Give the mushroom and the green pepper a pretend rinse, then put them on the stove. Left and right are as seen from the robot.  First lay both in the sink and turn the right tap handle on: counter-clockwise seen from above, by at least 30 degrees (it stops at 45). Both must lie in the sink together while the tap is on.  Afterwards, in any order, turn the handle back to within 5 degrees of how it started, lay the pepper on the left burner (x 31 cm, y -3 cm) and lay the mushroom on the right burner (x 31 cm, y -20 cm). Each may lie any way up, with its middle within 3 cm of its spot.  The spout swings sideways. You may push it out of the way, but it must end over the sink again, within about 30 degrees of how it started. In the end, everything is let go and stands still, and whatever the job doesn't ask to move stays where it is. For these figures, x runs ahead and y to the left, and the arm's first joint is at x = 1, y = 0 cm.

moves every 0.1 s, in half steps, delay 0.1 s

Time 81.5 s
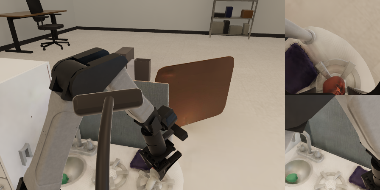C526 R513640385527594519556500417064

R491526485
R491518487
R494510492
hold
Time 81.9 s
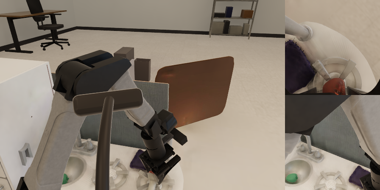C526 R512643383526595517556500417063

hold
hold
hold
hold
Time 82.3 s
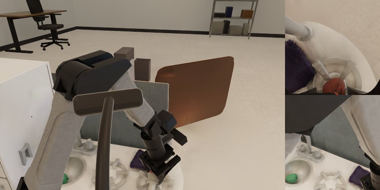C526 R512643383526595517556500417063

R500492500
R500484500
R498460499
R498436499
R492408500
R488382505
R457388513503502495500
R423408517503504495500
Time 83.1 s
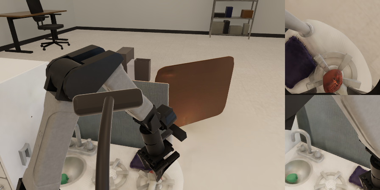C526 R510635382525595516555500417063

R374444514
R342476502495508503500
R337496492493514502500
R349498493496518499500
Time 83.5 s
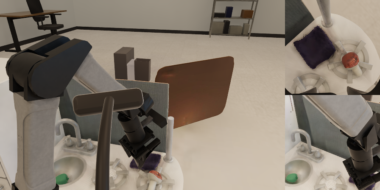C526 R491628386525595519558501419063

R362498499499520496500
R370498505502522494500
R372502505504522493500
R373504504504524493500
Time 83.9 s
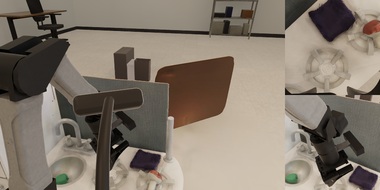C526 R469631386524596516558499418063

R373508504504524493500
R376512506504526493500
R377524505502526492500
R375534502500526494500
